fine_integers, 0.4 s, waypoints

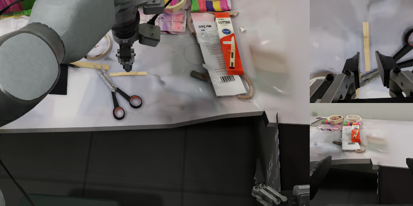R 416 -218 146, 95 13 -28, 13 -99 1, 100. L 663 119 44, 0 0 -100, -99 -13 0, 22. Camera 105 7 972, 44 4 -90, 8 -100 0
41627,-21806,14590,-24501,-1766,-18435,10040,66268,11867,4433,-23601,20701,43,2161

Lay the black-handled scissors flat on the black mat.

41627,-21806,14590,-24501,-1766,-18435,10040,65670,12253,5340,-21990,22403,43,2232
